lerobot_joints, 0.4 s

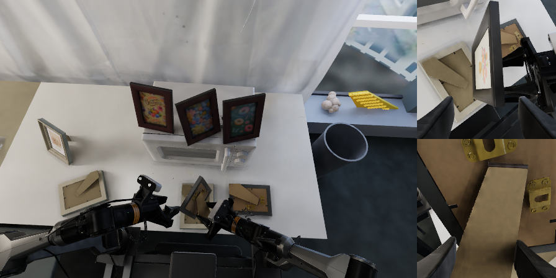R joints 63 61 -13 -14 -13 28, 112 -32 154, 32 79 -52, 84 -49 -24, 53. L joints -64 51 -53 6 57 -46, 106 79 285, 32 -58 -75, -48 -78 41, 58. Camera 4 -38 992, 43 1 -90, 7 -100 2
{"right_j1.pos": 62.6, "right_j2.pos": 60.7, "right_j3.pos": -12.7, "right_j4.pos": -14.3, "right_j5.pos": -13.0, "right_j6.pos": 28.3, "right_grip.pos": 54, "left_j1.pos": -64.0, "left_j2.pos": 51.2, "left_j3.pos": -53.2, "left_j4.pos": 5.8, "left_j5.pos": 56.9, "left_j6.pos": -46.2, "left_grip.pos": 58}

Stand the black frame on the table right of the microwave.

{"right_j1.pos": 62.6, "right_j2.pos": 60.6, "right_j3.pos": -12.7, "right_j4.pos": -14.3, "right_j5.pos": -13.0, "right_j6.pos": 28.1, "right_grip.pos": 13, "left_j1.pos": -75.2, "left_j2.pos": 66.3, "left_j3.pos": -55.0, "left_j4.pos": 22.8, "left_j5.pos": 56.1, "left_j6.pos": -63.1, "left_grip.pos": 58}
